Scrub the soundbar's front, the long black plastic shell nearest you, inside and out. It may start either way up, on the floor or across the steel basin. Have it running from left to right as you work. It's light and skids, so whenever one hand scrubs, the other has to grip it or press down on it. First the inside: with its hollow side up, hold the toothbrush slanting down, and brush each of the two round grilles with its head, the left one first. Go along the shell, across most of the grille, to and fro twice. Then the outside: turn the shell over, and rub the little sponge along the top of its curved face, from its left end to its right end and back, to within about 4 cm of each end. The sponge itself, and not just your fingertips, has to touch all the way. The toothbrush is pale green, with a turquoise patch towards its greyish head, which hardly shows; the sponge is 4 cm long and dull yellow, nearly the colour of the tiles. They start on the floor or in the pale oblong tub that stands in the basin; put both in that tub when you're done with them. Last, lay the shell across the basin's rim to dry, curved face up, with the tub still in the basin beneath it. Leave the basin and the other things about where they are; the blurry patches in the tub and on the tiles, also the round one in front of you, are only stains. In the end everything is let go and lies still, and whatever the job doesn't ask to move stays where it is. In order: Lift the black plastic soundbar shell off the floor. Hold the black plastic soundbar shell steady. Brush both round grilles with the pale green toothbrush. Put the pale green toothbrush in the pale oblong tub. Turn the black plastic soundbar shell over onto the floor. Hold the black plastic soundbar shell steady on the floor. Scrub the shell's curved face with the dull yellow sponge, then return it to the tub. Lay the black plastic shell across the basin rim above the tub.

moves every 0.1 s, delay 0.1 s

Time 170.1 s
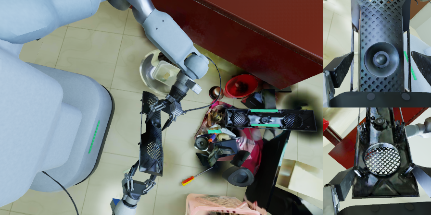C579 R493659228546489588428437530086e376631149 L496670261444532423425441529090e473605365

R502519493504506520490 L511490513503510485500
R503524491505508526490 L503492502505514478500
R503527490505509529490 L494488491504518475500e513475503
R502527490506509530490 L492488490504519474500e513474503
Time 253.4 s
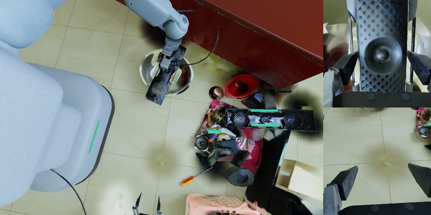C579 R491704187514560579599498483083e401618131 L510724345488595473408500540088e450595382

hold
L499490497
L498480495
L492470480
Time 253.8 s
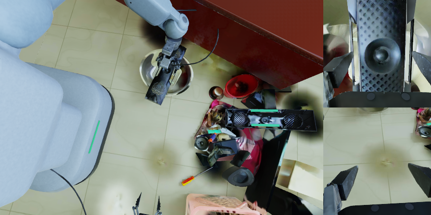C579 R491704187514560579599498483083e401618131 L510720344488596473408500539092e450592383

L486466466
L478471450
L475479444
L476485448
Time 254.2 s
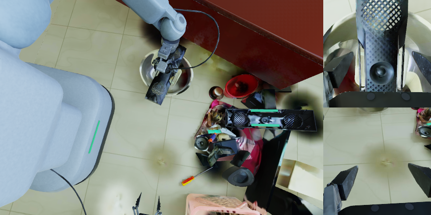C579 R491704187514560579599498483083e401618131 L504709329489596474408500539092e448585386

L480488457
L486491471
L490494478
L495497489
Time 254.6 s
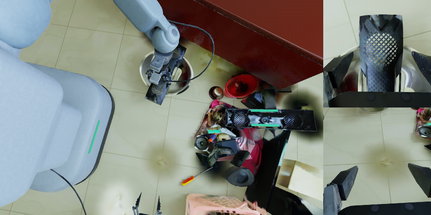C579 R491704187514560579599498483083e401618131 L498706316489596473408500539092e448585386

L497499495
hold
hold
hold
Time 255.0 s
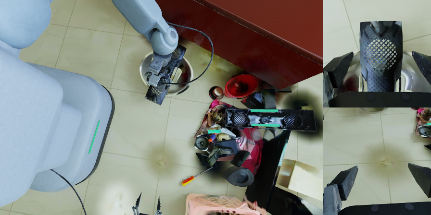C579 R491704187514560579599498483083e401618131 L497705315488595472408500540092e448585386

hold
hold
hold
hold
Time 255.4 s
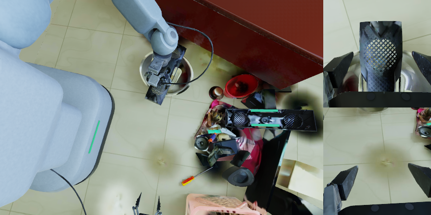C579 R491704187514560579599498483083e401618131 L497705315488595473408500540092e448585386

hold
hold
hold
hold
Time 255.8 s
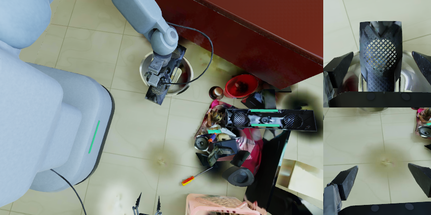C579 R491704187514560579599498483083e401618131 L497705315488595473408500540092e448585386

hold
hold
hold
hold
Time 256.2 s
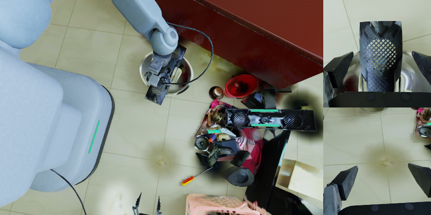C579 R491704187514560579599498483083e401618131 L497705315488595473408500540092e448585386

done
